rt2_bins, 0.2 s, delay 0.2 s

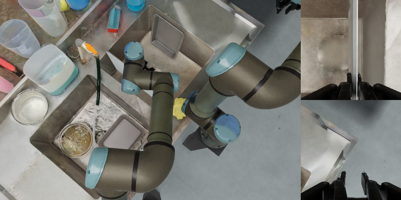R 117 -790 576, 0 0 -100, -86 -50 0, 31. L 472 -231 334, 0 0 -100, 0 100 0, 10. Camera 171 46 1575, 14 -17 -98, -78 -63 0

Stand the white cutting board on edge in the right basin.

0 128 128 128 128 128 128 164 128 129 122 128 128 128 255
